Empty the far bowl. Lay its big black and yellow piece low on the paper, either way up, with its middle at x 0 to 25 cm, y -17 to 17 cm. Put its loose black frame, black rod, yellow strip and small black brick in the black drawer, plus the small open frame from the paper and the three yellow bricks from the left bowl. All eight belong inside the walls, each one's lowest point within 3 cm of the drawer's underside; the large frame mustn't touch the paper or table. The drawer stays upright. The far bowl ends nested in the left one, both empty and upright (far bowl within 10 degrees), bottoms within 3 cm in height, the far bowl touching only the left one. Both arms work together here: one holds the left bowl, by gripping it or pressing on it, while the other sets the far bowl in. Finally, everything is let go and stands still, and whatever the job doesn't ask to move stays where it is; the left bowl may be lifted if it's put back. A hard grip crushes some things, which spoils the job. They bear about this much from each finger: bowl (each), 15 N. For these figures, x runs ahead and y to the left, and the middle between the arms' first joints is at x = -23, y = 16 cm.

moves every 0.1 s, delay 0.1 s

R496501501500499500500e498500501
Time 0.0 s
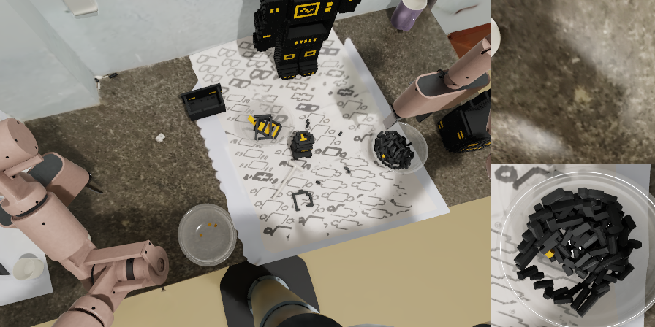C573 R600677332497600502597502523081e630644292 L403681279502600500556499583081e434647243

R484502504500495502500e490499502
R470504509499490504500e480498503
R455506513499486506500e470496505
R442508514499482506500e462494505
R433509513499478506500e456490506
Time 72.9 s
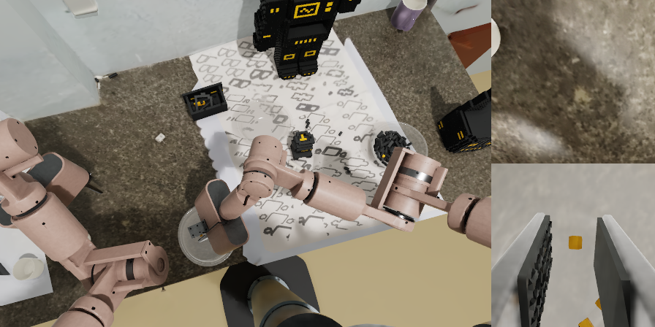C573 R469702263458589481459500591019e571643269 L403681279502600500556499583081e434647243

R495509499
R497509499
R498507498e502498504
R498506499e502497506
R499504501
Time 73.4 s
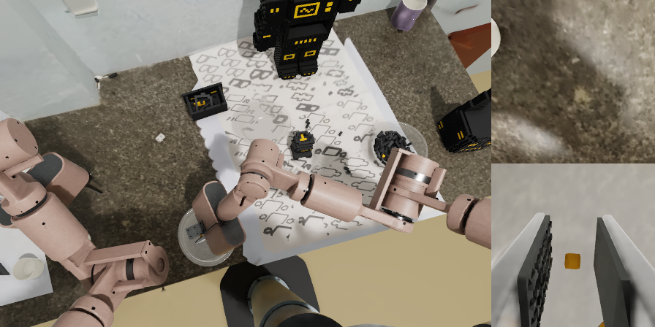C573 R467706263457588480458500591019e571643269 L403681279502600500556499583081e434647243

hold
R501500500500501500481
R501500500500501500481
hold
hold
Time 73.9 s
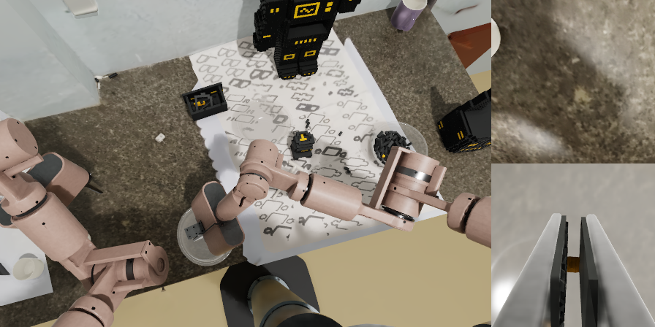C573 R466706263457588480458500591004e571643269 L403681279502600500556499583081e434647243

hold
R500497500
R500495500
R502491501
R503488502
R504487502e504494512
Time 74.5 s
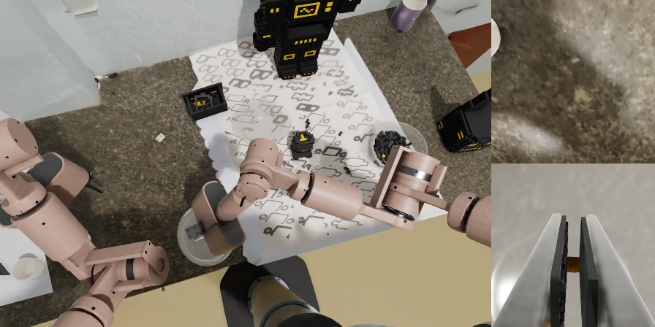C573 R467704263457588480458500591004e571642270 L403681279502600500556499583081e434647243

R503487502e505493513
R504487503
R504487503
R504488503
R504488503
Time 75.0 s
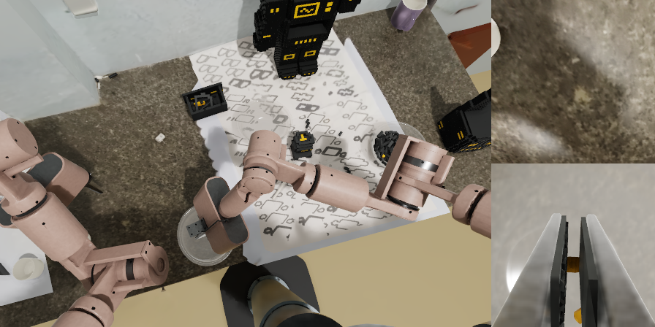C573 R469697264457588480458500591004e573640275 L403681279502600500556499583081e434647243

R504487502
R504487502e504491512
R504487502e504490513
R504487504
R502492502
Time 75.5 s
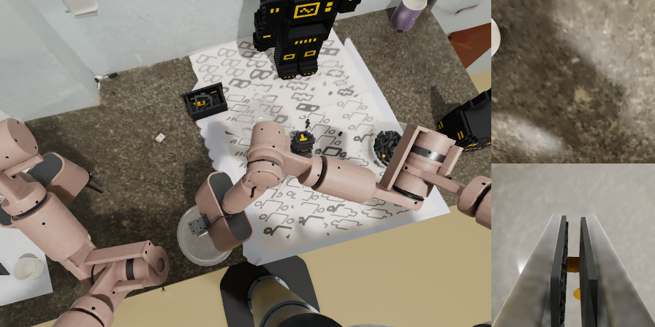C573 R471691265457588480458500591004e574637279 L403681279502600500556499583081e434647243

R500497501
hold
hold
R495499508500501502496e500500501
R481495531501506506496e499498501
R468490563502512510496e497495502
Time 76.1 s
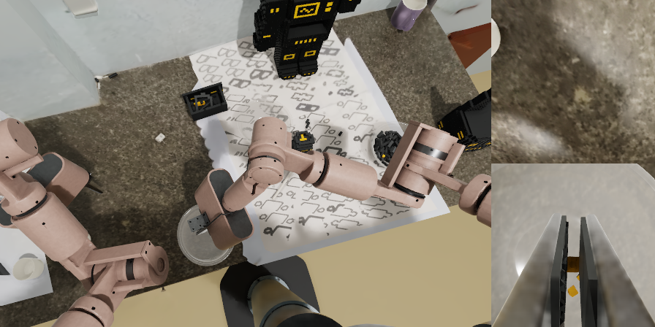C573 R471689266456588480458500591004e574636279 L403681279502600500556499583081e434647243

R463488592504517513496e495492504
R468489613505520514496e494490505
R481494624507522512496e494488506
R497501625507523510496e494487507
R511508614508521508496e495487507
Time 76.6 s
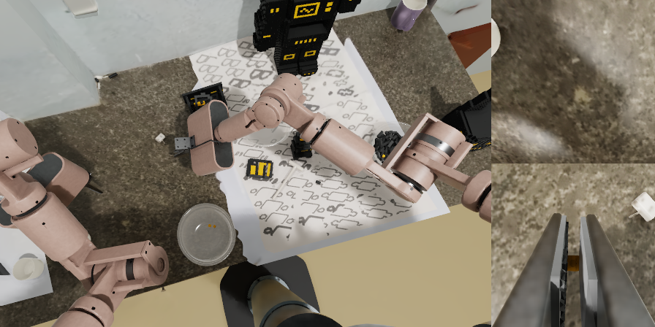C573 R456685320435575508492483598004e572632282 L403681279502600500556499583081e434647243

R521514595507518505496e496489507
R524517573506514502496e496489506
R521515550504511501496e497491505
R513510527502507500496e498494503
R506504511e498497501
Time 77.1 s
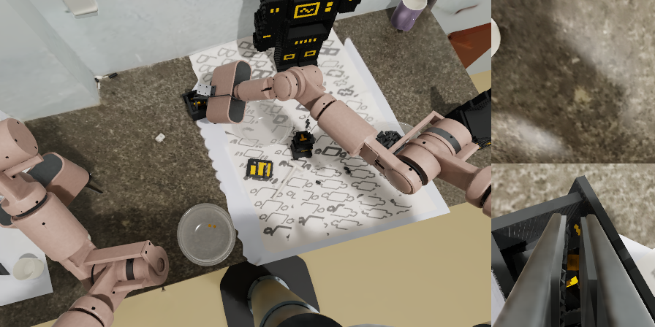C573 R466692360436569533519472594004e570627285 L403681279502600500556499583081e434647243

R501500503
hold
hold
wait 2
R500505500
R501510500
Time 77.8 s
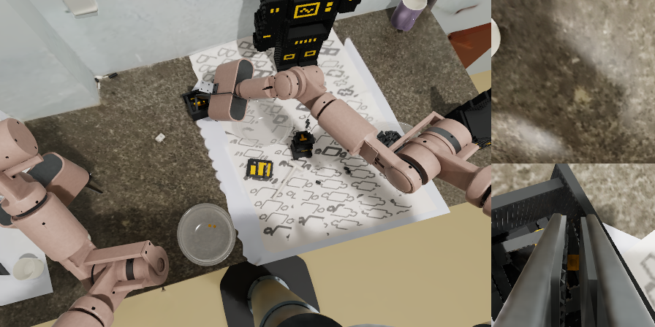C573 R466693362437569534520472594004e570626285 L403681279502600500556499583081e434647243

R501508499
R500506499
R500506500
R500506500e497492503
R499505500e497491503
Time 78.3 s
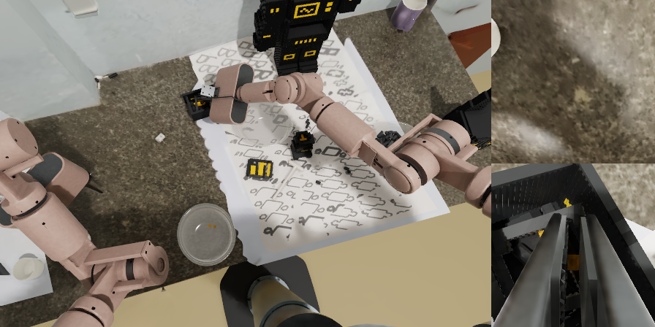C573 R467697361437569534520472594004e569626285 L403681279502600500556499583081e434647243

R500502501500500499515
R500500500499500500515
R500499500500500500508
R500500500
hold
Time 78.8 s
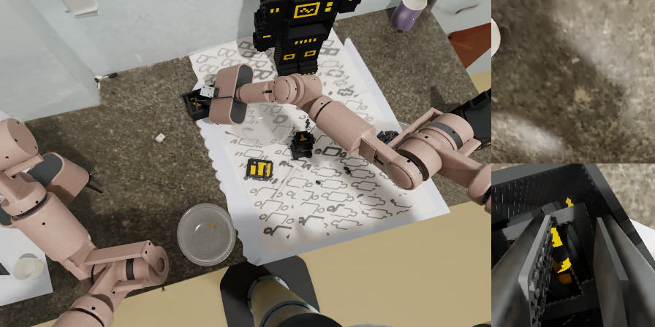C573 R467698361437570534520472594018e569623286 L403681279502600500556499583081e434647243

hold
R500495500
R500490500
R500488501
R501488501
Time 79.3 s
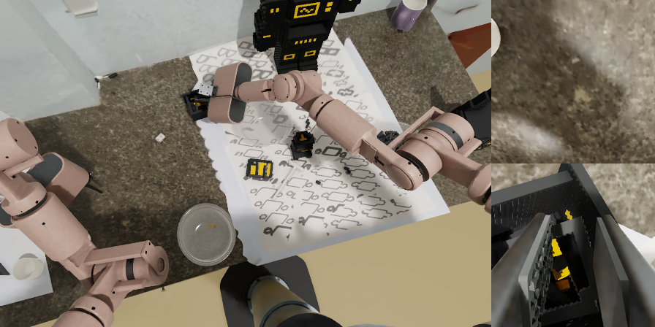C573 R466695361437569534520472594018e570624286 L403681279502600500556499583081e434647243

R501488500
R500488500
R500493500
R500498501
hold
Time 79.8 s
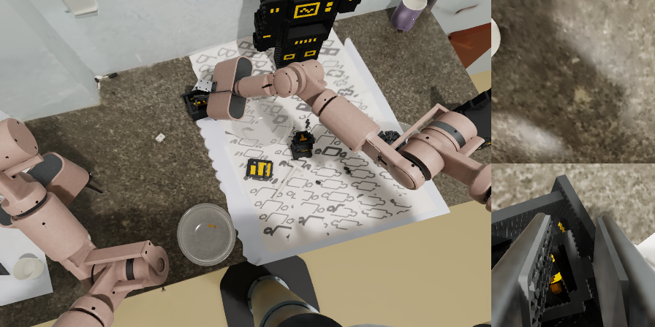C573 R466690361437569534519472594018e571625286 L403681279502600500556499583081e434647243

hold
hold
hold
R499500498e501502499
R497500491498500500500e501504498
R495501481497499500500e501507496
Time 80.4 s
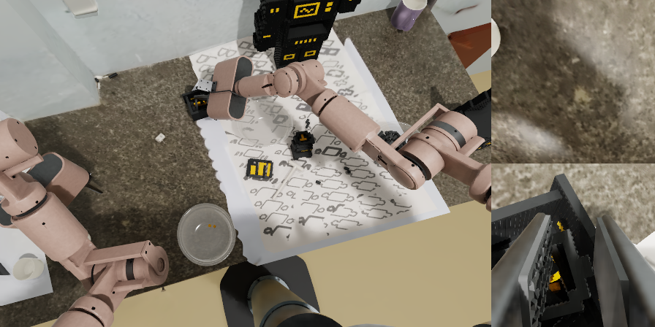C573 R466690361437570534520472594018e571625286 L403681279502600500556499583081e434647243

R493502472496498499500e501509494
R492503463494498497500e499510492
R492503456493499497500e499511491
R492503448493500496500e500514489
R495504441493500495500e500515488
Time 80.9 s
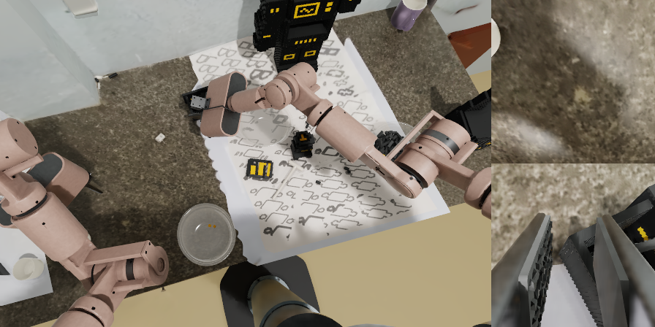C573 R463691344439575526519482597018e572631283 L403681279502600500556499583081e434647243

R498503437493500495500e501516487
R502504434494501494500e501516486
R505503433494502494500e501516485
R509502433495503494500e501515485
R513500435496504495500e502515485
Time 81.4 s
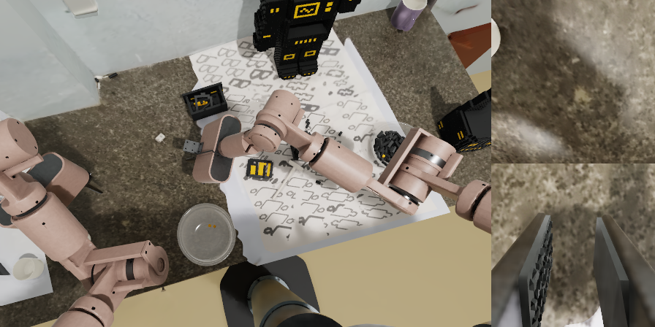C573 R463692311447583518523493597018e572638276 L403681279502600500556499583081e434647243

R515499438496505495500e502514485
R517498442497505496500e501512486
R518496447498505497500e502512487
R519496454498506498500e502510488
R517496462499505499500e502509490
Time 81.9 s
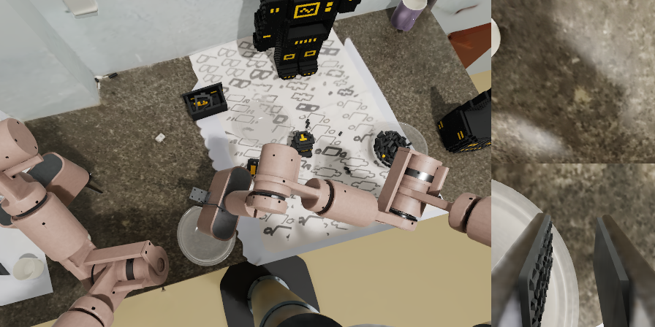C573 R472691282455588518533498594018e573645269 L403681279502600500556499583081e434647243

R515497469499504499500e502507492
R511497478499503499500e501505494
R506498487e500503496
R502499495e501501499
hold
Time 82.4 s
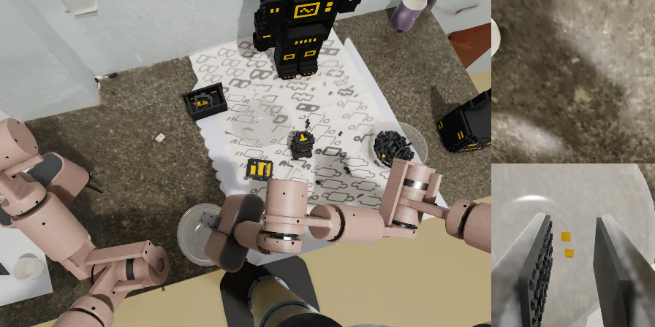C573 R477690270458589519539499592018e574648266 L403681279502600500556499583081e434647243

hold
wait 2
R496511500500499500500e502503498
R490533501499496499500e503506495
R491540501499495498500e504506494
R497523500e502503497
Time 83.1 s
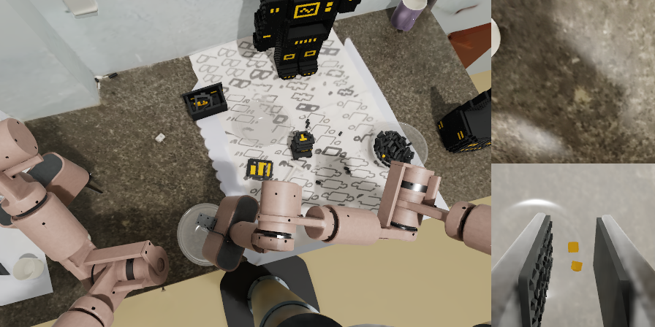C573 R474697270457589517535499594018e574649265 L403681279502600500556499583081e434647243

R499506499
hold
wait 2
R499504501
R497508502
R497509502
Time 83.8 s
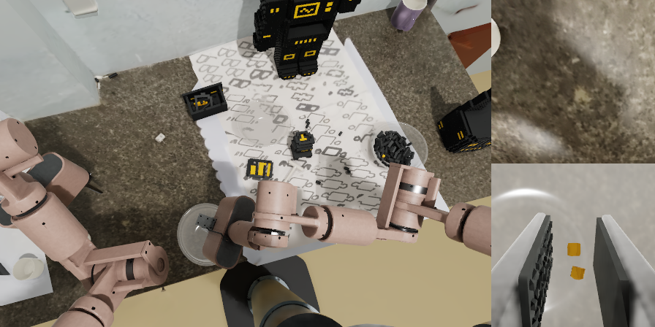C573 R474702270458589516534499594018e575649264 L403681279502600500556499583081e434647243

R498509501
R498507500
R498506500e500496506
R499504500e500496507
hold
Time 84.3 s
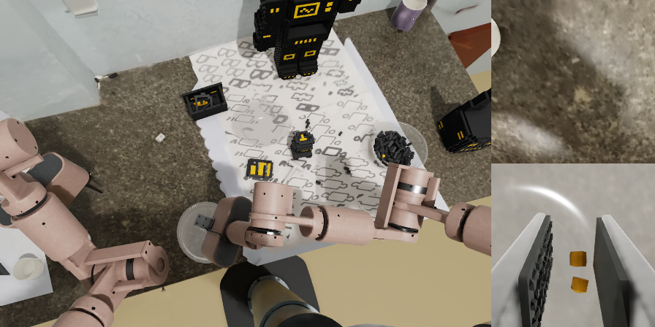C573 R472705270458589516534499594018e575649264 L403681279502600500556499583081e434647243

R500501501500500500491
R500501500500500500491
hold
R500501500
hold
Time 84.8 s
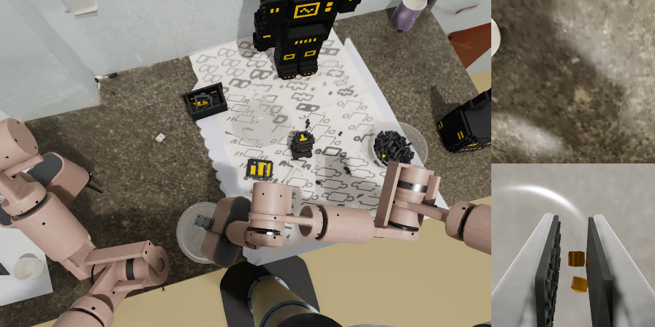C573 R472705270458589516534499594011e575649265 L403681279502600500556499583081e434647243

hold
R500501500500500500489
R500501500500500500489
hold
hold
hold
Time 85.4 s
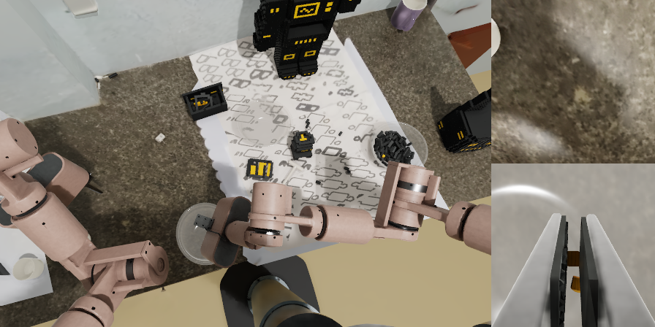C573 R472706270458589516534499594004e575649265 L403681279502600500556499583081e434647243

R500497500
R500494500
R502490500e499494509
R503488499e500493511
R503488500
R503488499
R503487499
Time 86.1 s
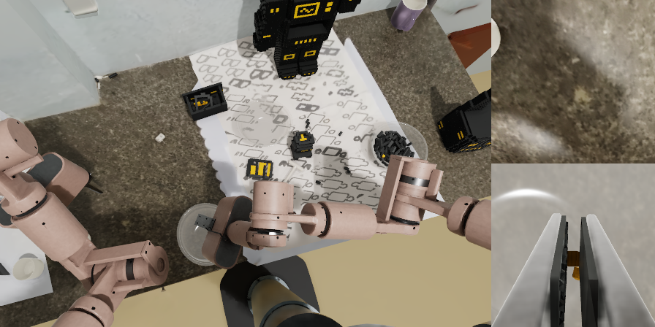C573 R473701270458589516534499594004e575647268 L403681279502600500556499583081e434647243

R503487499
R503488499
R503488499
R504488499e500492510
R504488499e500491511
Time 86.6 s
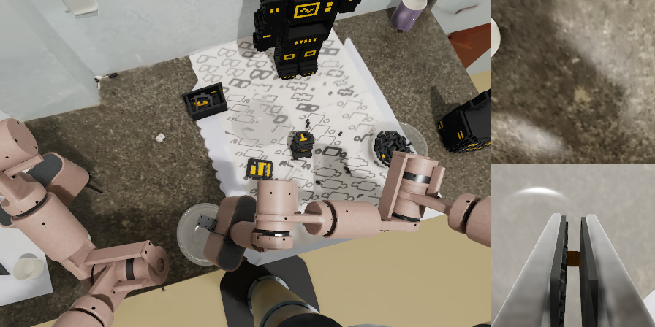C573 R475696269458589516534499594004e574645269 L403681279502600500556499583081e434647243

R503487500
R503487500
R503487499
R503488499
R502493500
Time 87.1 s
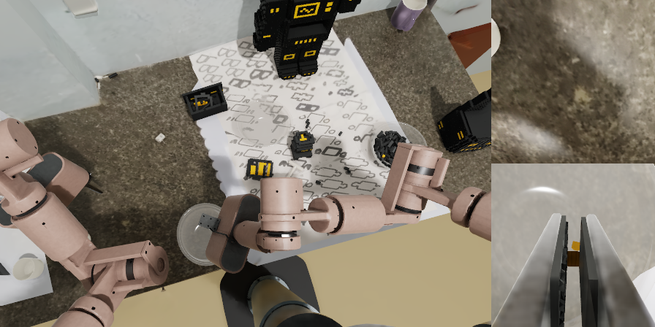C573 R477689268458589516534499594004e574642273 L403681279502600500556499583081e434647243

R500497500e500496505
Re500496504
hold
hold
hold
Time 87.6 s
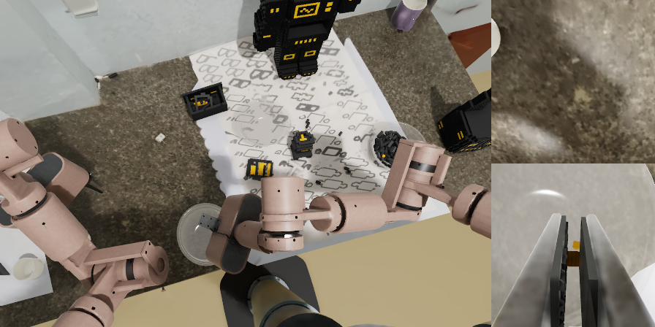C573 R477687268458589516534499594004e574641274 L403681279502600500556499583081e434647243

R499500501e500499501
R496500505500498500496e500499501
R491501511500497501496e500498502
R486501517500497502496e500497503
R483502523501495502496e499495504
R480502529501495503496e499494505
R478502535501495504496e499493506
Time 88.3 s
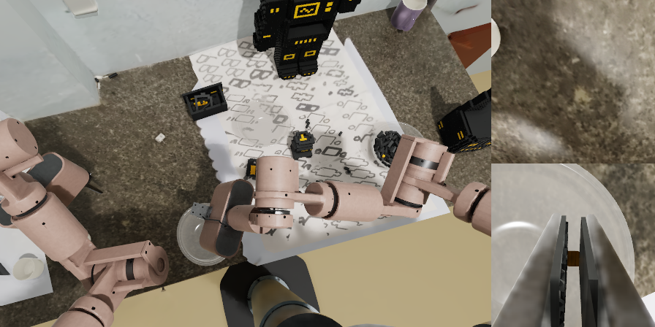C573 R471688276454588514527499596004e574639276 L403681279502600500556499583081e434647243

R478501540502494504496e498492506
R478500545503495505496e498492506
R479500550503496506496e498491507
R482500554504496506496e498491508
R485500558505497506496e498490508
